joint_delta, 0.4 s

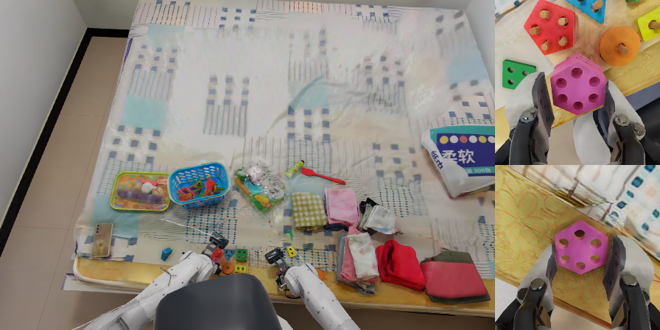R joints -98 -57 60 -89 -66 2 54, 293 -208 13, 24 13 -96, 46 -89 -1, 46. L joints 75 -70 -33 -85 61 12 -59, 339 74 87, 24 -17 -96, -59 -80 -1, 50. Camera 55 -38 1428, 47 -3 -88, -6 -100 0

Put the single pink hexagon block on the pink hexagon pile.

R500500500500500500500493 L503497500511500498508494
